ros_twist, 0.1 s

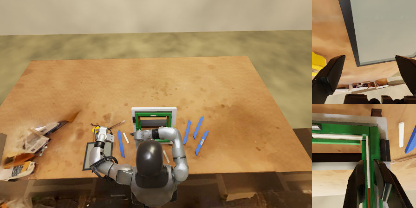R 259 96 121, 34 8 -94, -9 99 5, 14. L 227 396 43, -21 41 -89, -98 -10 19, 81. Camera -81 -14 1034, 55 0 -84, 0 -100 0

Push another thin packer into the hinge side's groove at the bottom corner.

right_twist: {linear: {x: -0.007, y: -0.017, z: -0.051}, angular: {x: 0.00, y: 0.00, z: 0.00}}
right_gripper: {position: 0.014}
left_twist: {linear: {x: -0.012, y: -0.002, z: -0.066}, angular: {x: -0.04, y: 0.01, z: 0.05}}
left_gripper: {position: 0.082}
